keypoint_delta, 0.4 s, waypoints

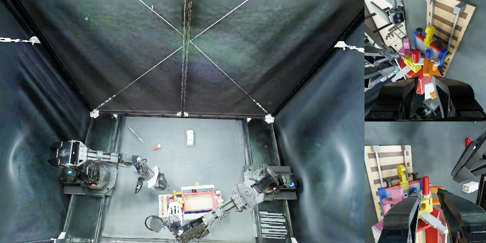R -29 1077 88, -26 77 58, -5 -61 79, 21. L -47 1087 166, 66 57 -49, -6 69 72, 21. Camera 1235, 2 89 45, 100 -2 0

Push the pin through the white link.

R502494493500497502500502495 L501498500502497497501503504
